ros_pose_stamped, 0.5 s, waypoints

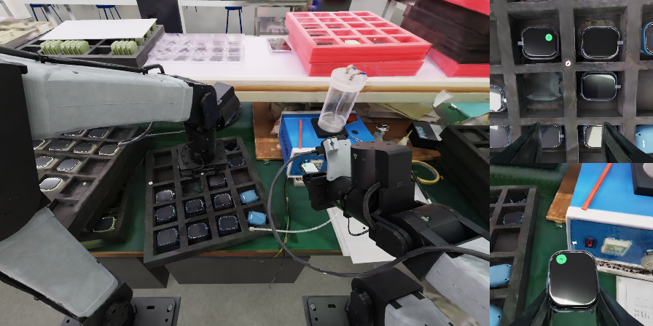R 247 -164 143, 81 20 -55, 25 -97 0, 37. L 298 98 105, 24 12 -96, 25 -97 -6, 50. Camera -62 2 516, 69 -2 -72, -1 -100 1
right_pose: {position: {x: 0.2468, y: -0.1639, z: 0.1433}, orientation: {x: -0.873, y: -0.109, z: -0.471, w: 0.058}}
right_gripper: {position: 0.0368}
left_pose: {position: {x: 0.2985, y: 0.0976, z: 0.1047}, orientation: {x: -0.983, y: -0.122, z: -0.129, w: 0.044}}
left_gripper: {position: 0.0499}

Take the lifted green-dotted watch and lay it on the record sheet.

right_pose: {position: {x: 0.2140, y: -0.2137, z: 0.1302}, orientation: {x: -0.870, y: -0.143, z: -0.465, w: 0.075}}
right_gripper: {position: 0.0309}
left_pose: {position: {x: 0.3081, y: 0.1024, z: 0.1064}, orientation: {x: -0.952, y: -0.129, z: -0.274, w: 0.050}}
left_gripper: {position: 0.0497}
